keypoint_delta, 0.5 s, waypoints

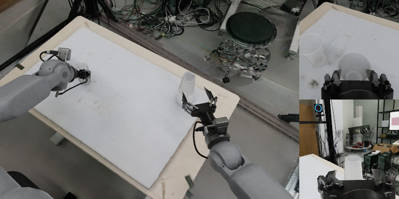R 169 822 549, -22 18 96, 97 1 22, 87. L -300 924 709, 7 79 61, 99 0 -11, 62. Camera 1004, 0 85 53, 100 0 0

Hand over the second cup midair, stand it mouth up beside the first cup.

R495503517497501498505498500 L502495496525500498472500502
